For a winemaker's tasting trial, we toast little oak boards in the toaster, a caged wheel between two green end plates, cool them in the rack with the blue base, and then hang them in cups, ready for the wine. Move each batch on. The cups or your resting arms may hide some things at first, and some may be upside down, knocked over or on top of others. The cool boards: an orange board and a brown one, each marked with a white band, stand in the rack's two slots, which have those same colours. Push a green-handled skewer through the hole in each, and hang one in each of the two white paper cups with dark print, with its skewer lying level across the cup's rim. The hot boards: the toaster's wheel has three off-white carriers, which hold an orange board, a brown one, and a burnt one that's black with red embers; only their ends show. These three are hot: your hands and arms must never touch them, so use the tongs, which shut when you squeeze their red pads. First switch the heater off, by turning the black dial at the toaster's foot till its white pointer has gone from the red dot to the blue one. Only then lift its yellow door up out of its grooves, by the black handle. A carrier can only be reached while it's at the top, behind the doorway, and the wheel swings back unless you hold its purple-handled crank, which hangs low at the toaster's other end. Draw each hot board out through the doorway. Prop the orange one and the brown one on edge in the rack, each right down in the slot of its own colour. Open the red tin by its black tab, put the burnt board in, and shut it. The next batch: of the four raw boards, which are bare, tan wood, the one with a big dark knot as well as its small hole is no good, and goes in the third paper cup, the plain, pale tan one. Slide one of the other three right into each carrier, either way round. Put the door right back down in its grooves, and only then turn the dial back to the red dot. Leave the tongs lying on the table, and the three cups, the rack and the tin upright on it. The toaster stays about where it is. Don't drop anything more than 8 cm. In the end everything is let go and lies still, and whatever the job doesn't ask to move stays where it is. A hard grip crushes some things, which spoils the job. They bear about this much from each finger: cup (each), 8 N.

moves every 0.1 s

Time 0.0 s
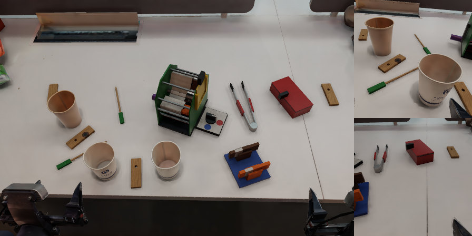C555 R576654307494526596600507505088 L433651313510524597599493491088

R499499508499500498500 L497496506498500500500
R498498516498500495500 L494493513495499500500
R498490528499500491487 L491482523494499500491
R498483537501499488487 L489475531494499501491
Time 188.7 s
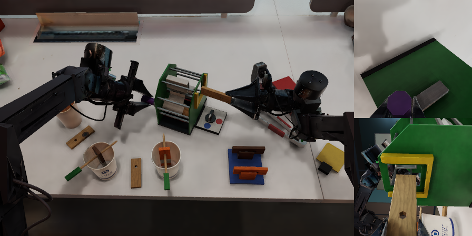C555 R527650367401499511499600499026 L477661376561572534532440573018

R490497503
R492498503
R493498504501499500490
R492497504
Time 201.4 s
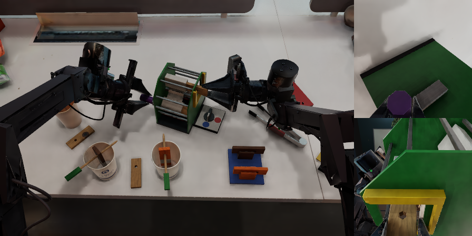C555 R513650373400500506499600498026 L476660377560572535531439573018

R492499504
R494499503
R496499502
R497499502
R497499502
R497500502
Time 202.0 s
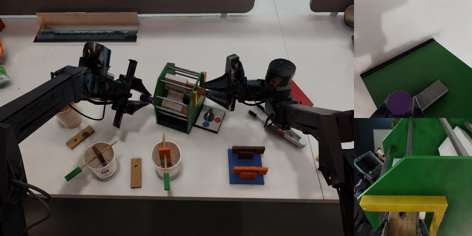C555 R511650374400500506499600498026 L476660377560572535531439573018

R497499502
R498499501
hold
hold
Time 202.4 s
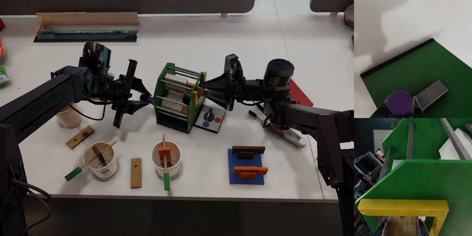C555 R511650374400499507499600499026 L476660377560572535531439573018

hold
R501500501500500500514
R501500501500500500509
R501500500500500500507
hold
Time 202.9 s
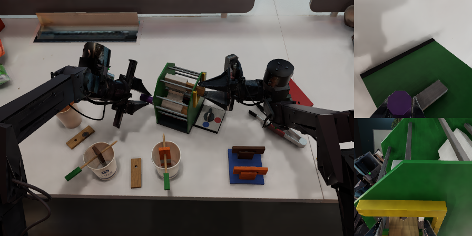C555 R511650374400500507499600499034 L476660377560572535531439573018

hold
hold
R505499498
R510498496
R514497494
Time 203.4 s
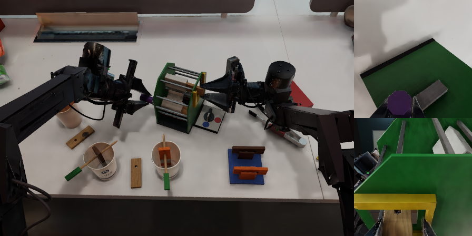C555 R512651374400500507500600498034 L476660377560572535531439573018

R514493493
R509493495
R503494497
R499495497501499500476
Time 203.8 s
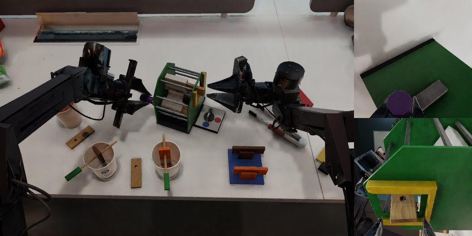C555 R516650373400500508500600499029 L476660377560572535531439573018

R499496497500499500475
R499497498500499500486
hold
hold
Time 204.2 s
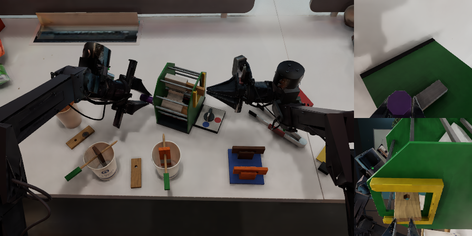C555 R516650372400500507500600499010 L476660377560572535531439573018

hold
hold
R496500502
R491499504
R488499505
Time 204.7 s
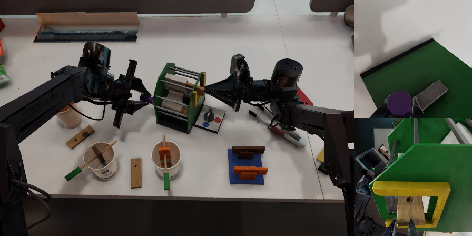C555 R515649372400500506500600499010 L476660377560572535531439573018

R489502506
R491506506
R494506505
R494505505
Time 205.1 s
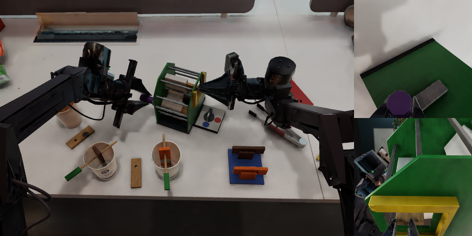C555 R511648374400500506499600499010 L476660377560572535531439573018

R494504505
R492504505
R494505505
R497505504
